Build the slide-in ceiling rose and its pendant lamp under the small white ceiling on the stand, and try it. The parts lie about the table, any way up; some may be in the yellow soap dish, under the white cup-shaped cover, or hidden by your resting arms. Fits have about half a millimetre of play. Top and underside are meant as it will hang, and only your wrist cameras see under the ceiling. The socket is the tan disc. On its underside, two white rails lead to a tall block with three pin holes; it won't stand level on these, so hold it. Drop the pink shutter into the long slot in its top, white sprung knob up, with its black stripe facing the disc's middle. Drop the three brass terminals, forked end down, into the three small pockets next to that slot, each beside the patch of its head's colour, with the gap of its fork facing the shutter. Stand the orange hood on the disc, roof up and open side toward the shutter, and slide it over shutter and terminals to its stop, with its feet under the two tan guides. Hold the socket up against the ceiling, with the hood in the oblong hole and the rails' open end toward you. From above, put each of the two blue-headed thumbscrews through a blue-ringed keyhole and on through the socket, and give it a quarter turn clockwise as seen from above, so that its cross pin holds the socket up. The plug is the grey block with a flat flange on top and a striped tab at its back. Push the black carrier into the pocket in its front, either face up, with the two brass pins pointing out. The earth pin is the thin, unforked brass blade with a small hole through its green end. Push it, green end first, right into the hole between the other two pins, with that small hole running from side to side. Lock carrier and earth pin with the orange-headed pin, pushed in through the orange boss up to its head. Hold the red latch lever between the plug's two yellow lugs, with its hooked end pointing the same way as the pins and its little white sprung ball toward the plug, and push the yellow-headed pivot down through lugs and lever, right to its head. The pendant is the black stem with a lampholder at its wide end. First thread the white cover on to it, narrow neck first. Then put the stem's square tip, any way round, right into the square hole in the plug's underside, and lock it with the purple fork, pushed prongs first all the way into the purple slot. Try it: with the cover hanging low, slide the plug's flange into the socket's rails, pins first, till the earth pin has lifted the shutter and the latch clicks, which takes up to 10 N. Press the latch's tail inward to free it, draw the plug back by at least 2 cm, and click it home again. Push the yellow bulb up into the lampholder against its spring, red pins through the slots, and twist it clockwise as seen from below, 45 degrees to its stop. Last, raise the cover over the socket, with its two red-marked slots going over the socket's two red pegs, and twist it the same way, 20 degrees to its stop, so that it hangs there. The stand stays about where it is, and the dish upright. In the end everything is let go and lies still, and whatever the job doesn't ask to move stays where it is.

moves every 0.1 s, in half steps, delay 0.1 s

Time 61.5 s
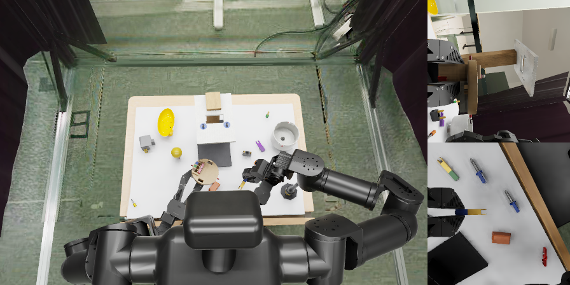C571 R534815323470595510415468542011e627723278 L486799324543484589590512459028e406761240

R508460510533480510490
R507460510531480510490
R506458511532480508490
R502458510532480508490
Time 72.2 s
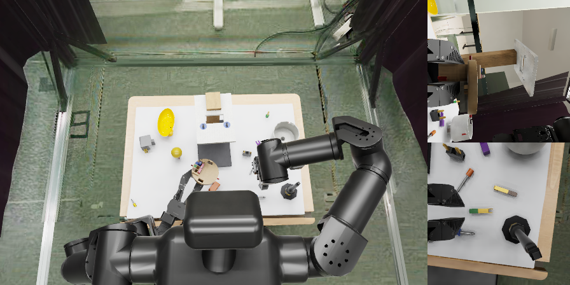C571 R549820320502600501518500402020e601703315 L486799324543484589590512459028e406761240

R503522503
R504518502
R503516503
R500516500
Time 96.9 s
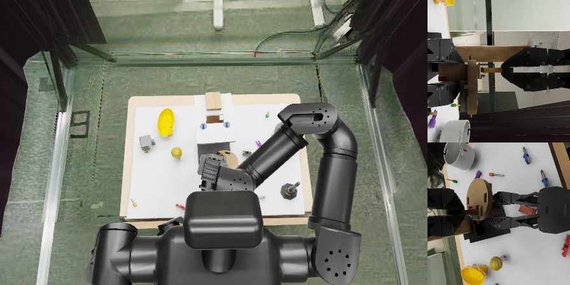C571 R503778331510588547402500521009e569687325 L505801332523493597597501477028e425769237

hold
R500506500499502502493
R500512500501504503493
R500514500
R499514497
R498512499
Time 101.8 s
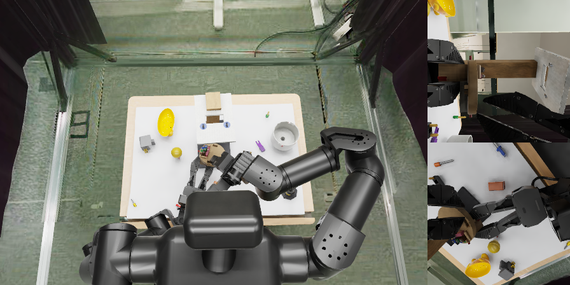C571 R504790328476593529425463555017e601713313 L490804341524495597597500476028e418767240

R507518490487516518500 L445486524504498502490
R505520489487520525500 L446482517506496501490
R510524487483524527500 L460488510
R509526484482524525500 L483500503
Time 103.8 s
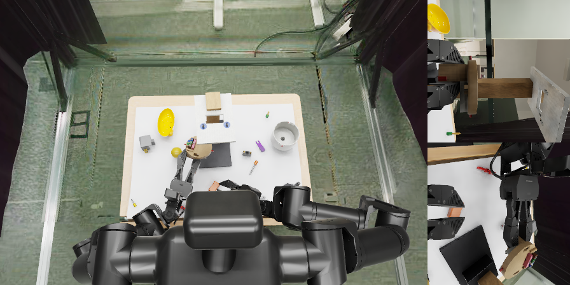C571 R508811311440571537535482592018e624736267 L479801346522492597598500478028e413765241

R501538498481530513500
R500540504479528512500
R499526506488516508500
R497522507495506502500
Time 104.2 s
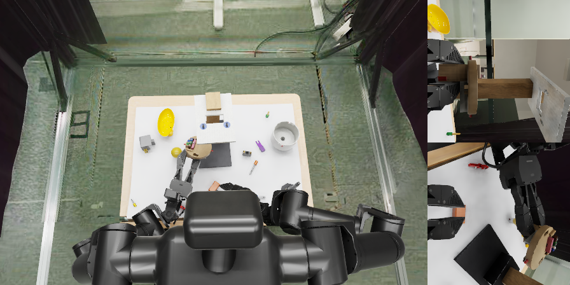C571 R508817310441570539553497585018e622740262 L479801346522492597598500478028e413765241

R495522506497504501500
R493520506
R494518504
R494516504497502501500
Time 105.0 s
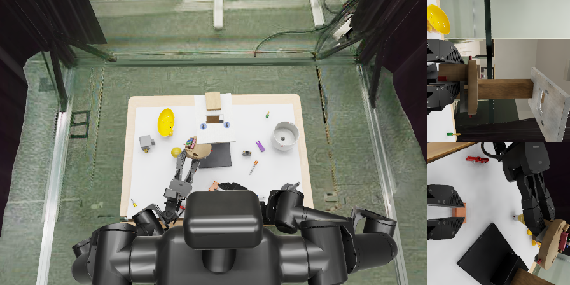C571 R506824312442571540556500583018e619745262 L479801346522492597598501478028e413765241

hold
hold
hold
R499500502499500502540
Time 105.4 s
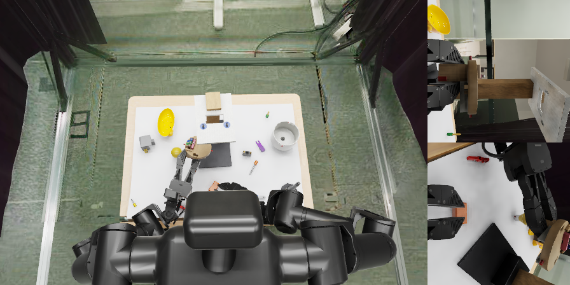C571 R506825312442571540556500583018e618745262 L479801346522492597598501478028e413765241

R499500502499500502540
R502502501500502500538
R502502501500502500520
R500502500500500500509
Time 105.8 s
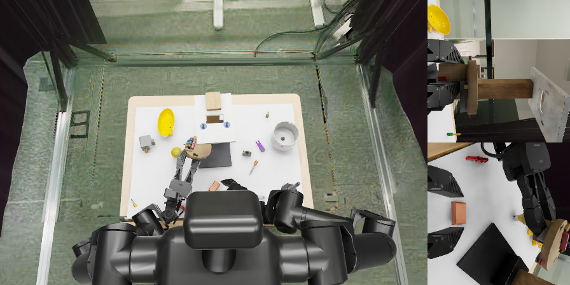C571 R505824313441570540557501583058e618745262 L479801346522492597598501478028e413765241

hold
hold
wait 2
R497512503
R493522506
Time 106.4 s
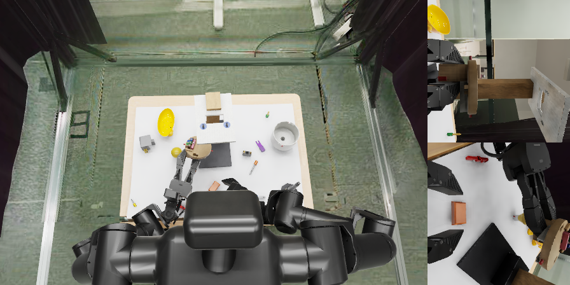C571 R505825313441570540556501583063e618745261 L479801346522492597598501478028e413765241

R490526507
R491522509
R494516508
R495512506
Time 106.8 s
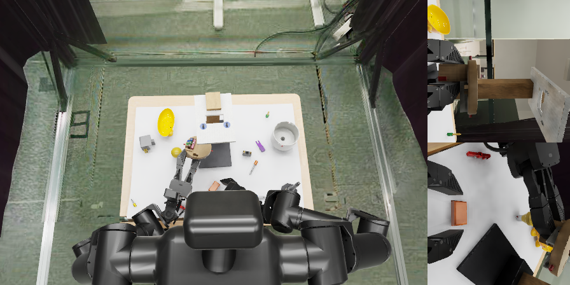C571 R504830314441570540556501583063e616748262 L479801346522492597598501478028e413765241

R494512504
R494510504
R496510505
R496512505
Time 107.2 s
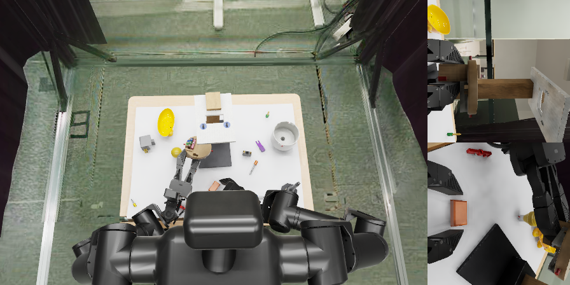C571 R503832315441571540556501583063e614749262 L479801346522492597598501478028e413765241

R494512504
R497506503
hold
hold
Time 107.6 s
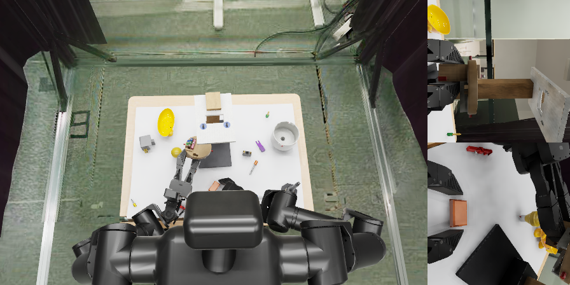C571 R502834315441570540556501583063e613750262 L479801346522492597598501478028e413765241

hold
R499498502500500500471
R500500500500500500471
R500500500500500500477
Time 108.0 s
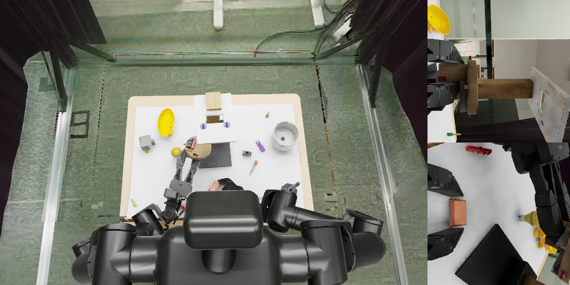C571 R502834315441570540556501583053e613750262 L479801346522492597598501478028e413765241

R500500500500500500488
R500500500500500500488
R500500500500500500488
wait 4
R502476501
R502450501
R509432515497494503490
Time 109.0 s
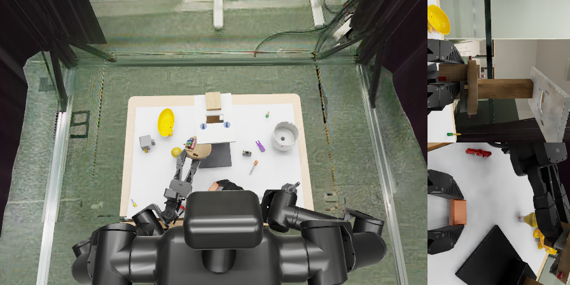C571 R502831314441571539556501583048e614749263 L479801346522492597598501478028e413765241

R517428525494488504490
R525430538497488503490
R523430537496486505490
R526432536493484506490
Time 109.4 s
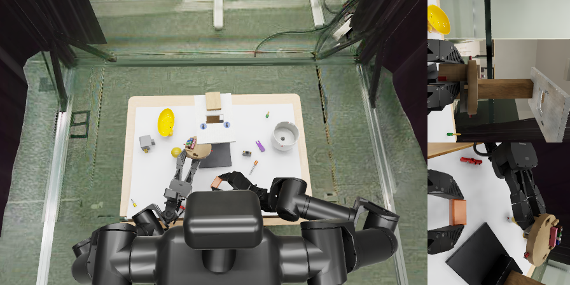C571 R505818317436571530549508587048e620742267 L479801346522492597598501478028e413765241

R530432540494486504490
R519456531499492502490
R516456527498490504490 L512506497497500501490
R521446523491486505490 L524510491
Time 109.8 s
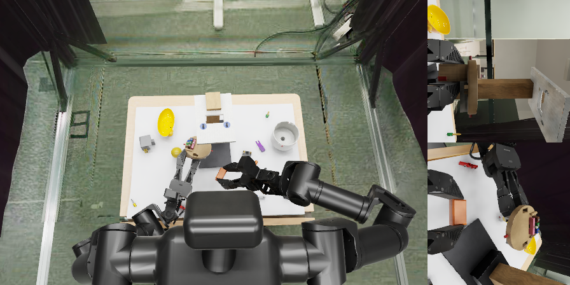C571 R508807322431570520540514591048e625733272 L479801346522493597598501478028e413765241

R531432543494486504490 L534510489496498498490
R520458533499492502490 L526508492
R521460531497492503490 L535506485
R522448523491486505490 L549506478498502499490
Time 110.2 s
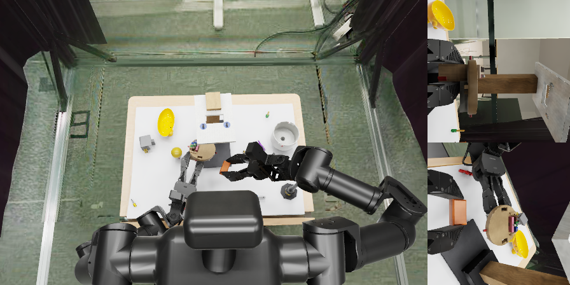C571 R512798326427568510531520593048e627727275 L483803344521495598598501479028e416766240

R530434545494486504490 L563508473
R510454535497490503490 L560502470501502498490
R493474530499494502490 L557496471
R483486514499494502490 L547496473
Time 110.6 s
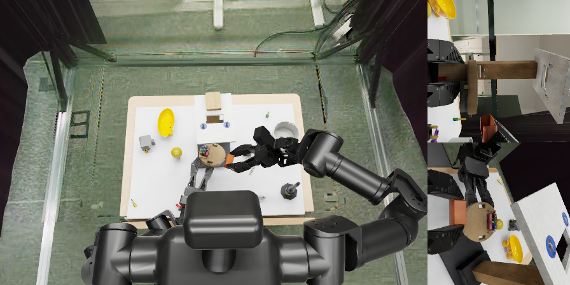C571 R515788332425566499522526594048e627723278 L494804339522495597598501478028e421768238

R488490512499496502490e486518511 L539494478501502498490
R493496506e491514505 L528494486
R496498505 L520494489
L518492489
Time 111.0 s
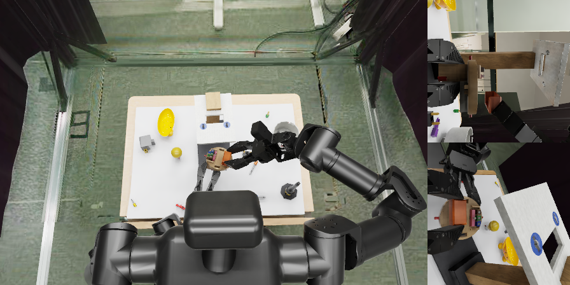C571 R513786333424565497519526595048e625726281 L499804336523494597597501477028e424769237

L521490488501500498490
L520490489
L518490489503498499490
L518490489
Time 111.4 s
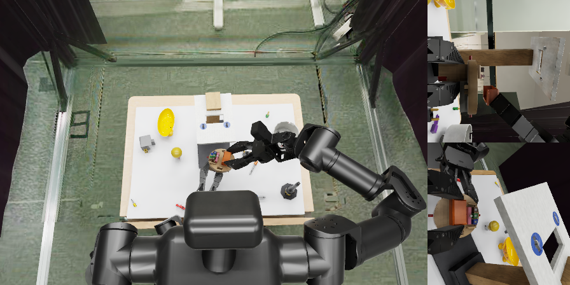C571 R513787333424565497519526595047e625726281 L502802334523493597597501478028e425769236

L518492489
L514494493
L511494496
L507496499
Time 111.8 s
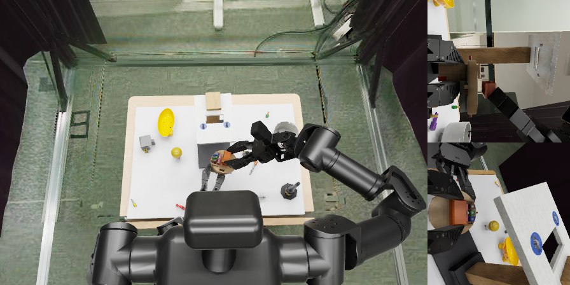C571 R513786334424565497519526595047e625726281 L503802332522493597598502478028e426769235

L507496499
L507496499
L507496499
L507496499
L505498498
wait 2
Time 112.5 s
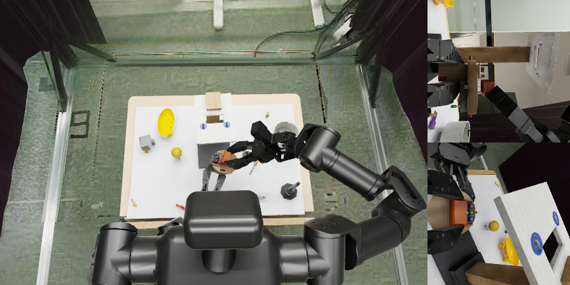C571 R513787333424565497519527594047e625726281 L504801332522493597598501478028e427770235

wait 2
R501506498
R502512496
R500510496499500502490
R498510495
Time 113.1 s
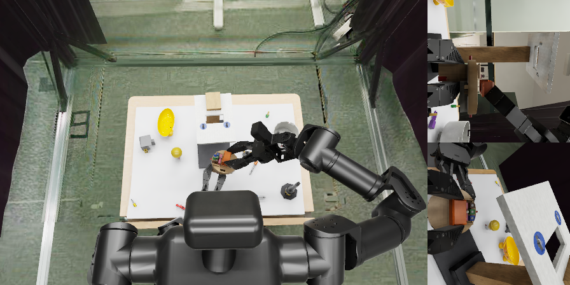C571 R513788334424565497519526595047e625726280 L504801332522493597598501478028e427770235

R498512495
R497508497
R497504497
hold
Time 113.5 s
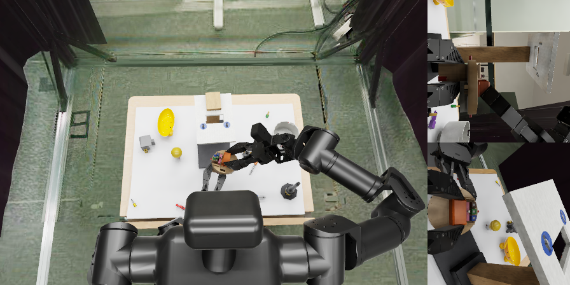C571 R513789333424565497520526594047e625727280 L504801332522493597598501478028e427770235

hold
R497500497
R497500497
R495502496
R493502497
R492502499
R491500500
R493500501
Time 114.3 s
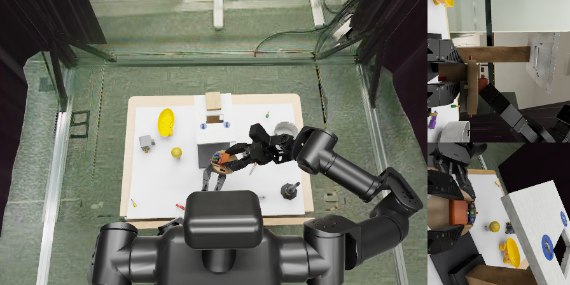C571 R511790333424565497519527594047e624728281 L504801332522493597598501478028e427770235

R492500503
R488500503
R483498503
R486498502 L503496499
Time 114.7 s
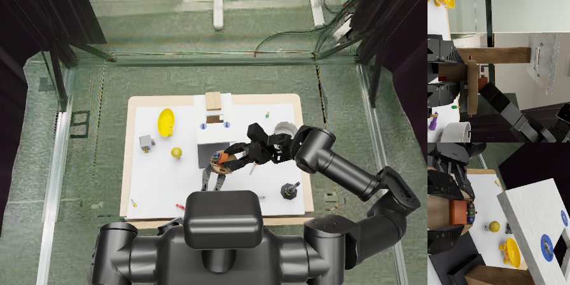C571 R510790333424565497519527594048e623729281 L504802332521493598598501479028e427770235

R500500500 L505496498
R500500500 L508496497
L508496497
L508496497
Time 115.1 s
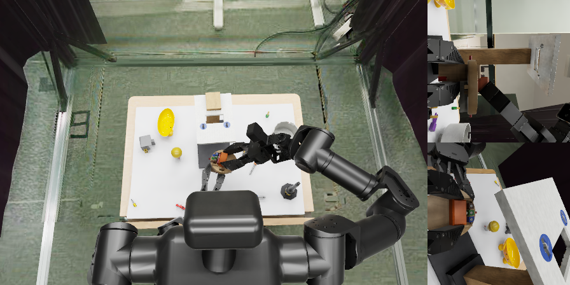C571 R510790333424565497519527594048e622729282 L503802332521493598598501479028e427770235

L508496497
R493500501 L505496498
R486500502 L505496498
R486498502 L506496496
R484498501 L508494497
R481498502 L508494497
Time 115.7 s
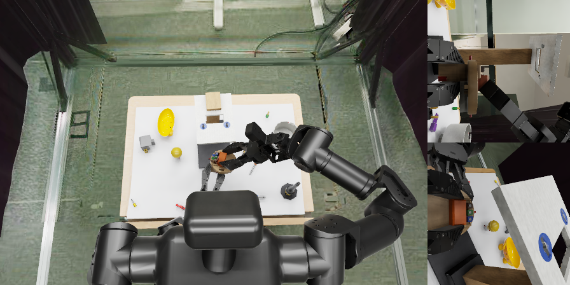C571 R509791334424565497520527594048e622730283 L503802333521494598598501480028e427770235

R484496501 L509494495
R482496501 L511492494
R480496500 L511492494
R488500501 L503496499
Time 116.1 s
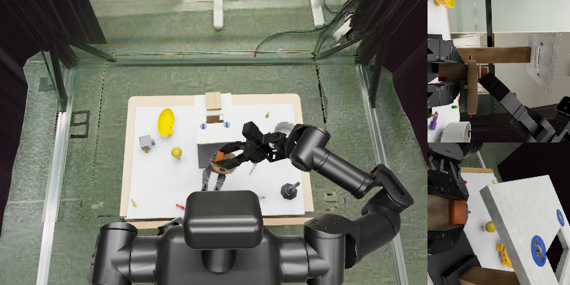C571 R506790334424565497519527594048e620732284 L504802332521493597598501479028e427770235

R488500501 L503496499
R484498501 L504496500
R484498501 L505496498
R488496501 L508494497
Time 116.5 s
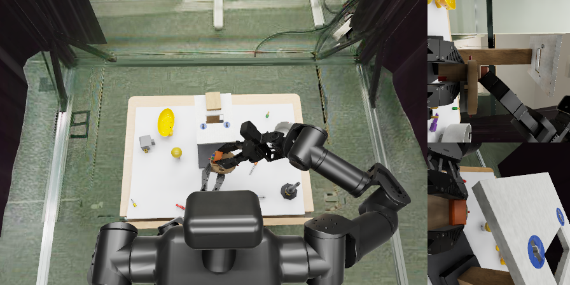C571 R505791335425566497520527594048e619732285 L503802333520494598598501480028e427770234

R492496499 L511492496
R492496499 L511492496
R492496499 L511492496
R492496499 L511492496
R492496499 L511492496
R492496499 L511492496
R492496499 L511492496
R499492497500500500514 L511492496
R506488496500500500510 L511492496
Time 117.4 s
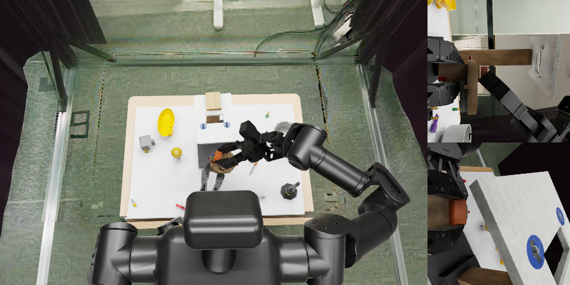C571 R504791335425566497520527594048e619732285 L503802333520494598598501480028e427770234

R520470500501498498507 L508494497
R530458502
R552468502501496483500
R569488488499492469500
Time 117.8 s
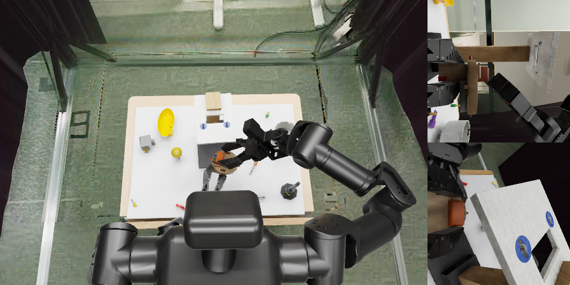C571 R509786334427568495519527594056e621729285 L505801332522493597597501478028e427770234

R543490493500492480500
R535494490500492480500
R547506478498488471500
R543496473500484467500 L472502498
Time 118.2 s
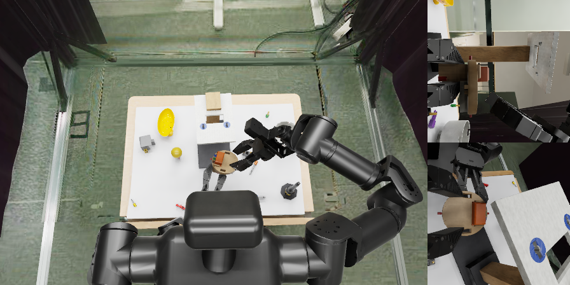C571 R520786331441580490519526595056e621724289 L505801332522493597597501478028e426769234

R536494470501484468500 L446502498
R521492472501486474500 L427504497
R513492475499488478500 L426502495
R509492475501488478500 L424500494
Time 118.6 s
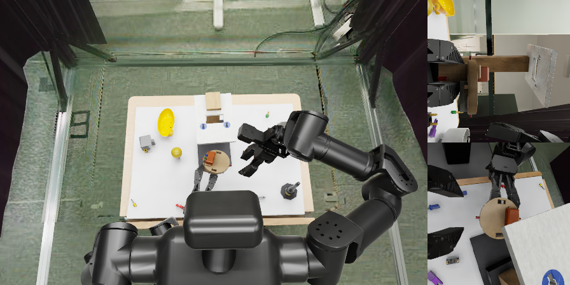C571 R527786325460590484515523596056e617720297 L495801332522493597598500478028e420767233

R500490467503484475500e459454561 L424502494
R494490455502480472500e448414580 L424502494
R488498459507478470500 L453502496
R476508456510480474500 L484502497
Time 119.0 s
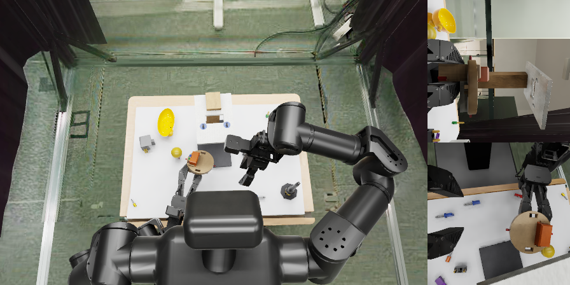C571 R526785316479596481508521598056e608713308 L481801331522493597598500478028e412763232

R477510459506484483500
R479526469506488492500
R477544468511490496500e467480520
R477552454509490495500e462480520
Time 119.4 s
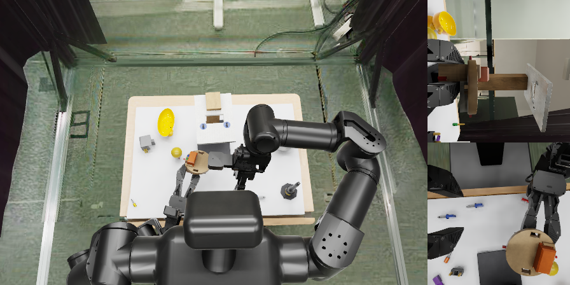C571 R521790309490599486500514599056e596709317 L480801331522493597598501478028e411763232

R491556463511492496500
R493564468509494500500
R494568464507494503500
R496568465506496505500e498528495
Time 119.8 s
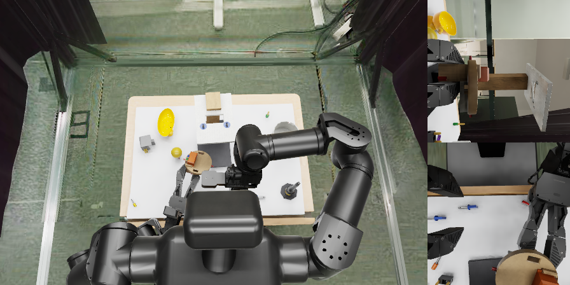C571 R517801303491599494496506600056e591710318 L480801331522493597598501478028e411763232

R501562470505498504500e501520494
R507552479504498502500
R503542484504498502500
R502526486
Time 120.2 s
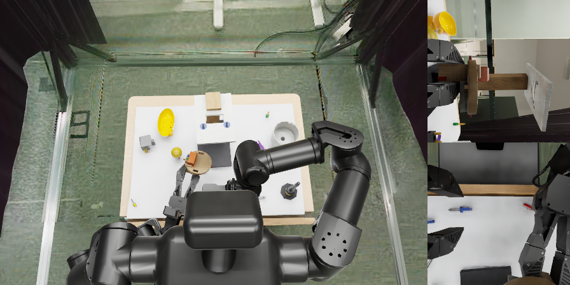C571 R517813299488599498494501600056e591716317 L480801331522493597598501478028e411763232

R502520490
R499520497
R501522494
R501518494
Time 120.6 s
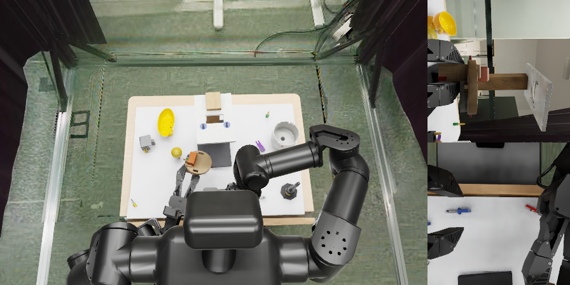C571 R517817298488599499493500600056e591719316 L480801331522493597598501478028e411763232

R500516496
R501516498
R502516496502500501500
R502514496
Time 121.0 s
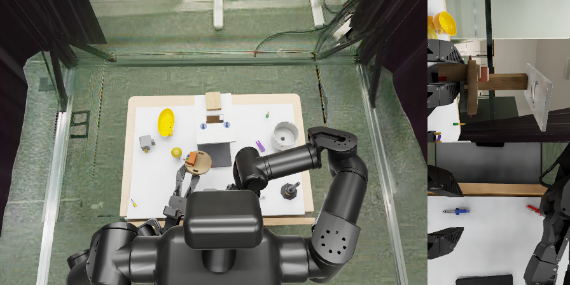C571 R516820298488599499493500600056e591720315 L480801331522493597598501478028e411763232

R502508495
R502502496
hold
hold
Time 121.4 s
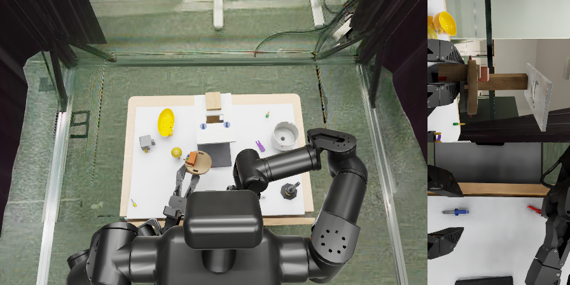C571 R517822297487599500493500600056e591721315 L480801331522493597598501478028e411763232

R498512499497500501468
R498524499497500501468
R501530498497500501475
R502528496497500501490
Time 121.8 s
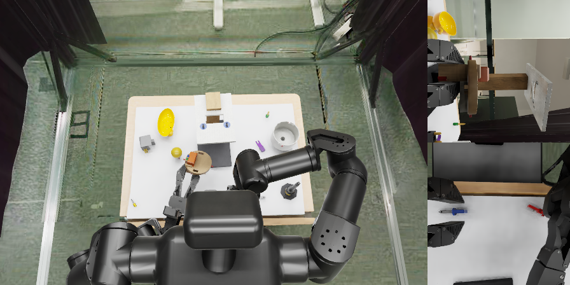C571 R516825297487599499493501600030e591722314 L480801331522493597598501478028e411763232

R501520498
R501516498
R499514497
R499512497
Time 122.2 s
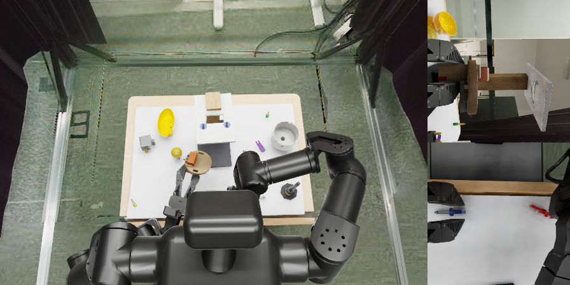C571 R516828297486599498493501600024e591724314 L480801331522493597598501478028e411763232

R498512499
R498514499
R501512498
R501506498
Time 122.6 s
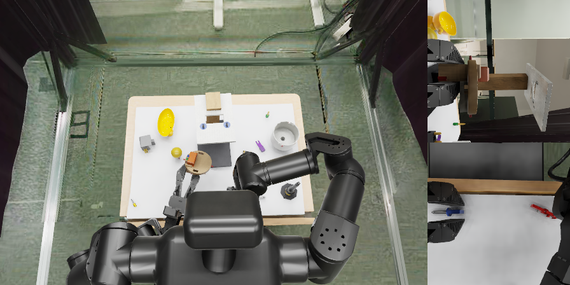C571 R516831297486599498493501600024e590725313 L480801331522493597598501478028e411763232

hold
hold
hold
R500502500500500500476
R500502500500500500476
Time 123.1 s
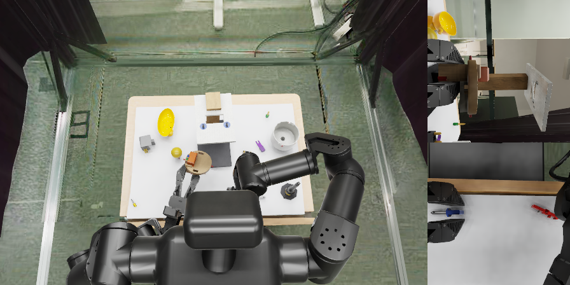C571 R516831297486599498493501600021e590725313 L480801331522493597598501478028e411763232

R501500498500500500484
R500500500500500500494
R500500500500500500494
R500500500500500500494
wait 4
R500474500 L499500517
R500448500499496502494 L499500532
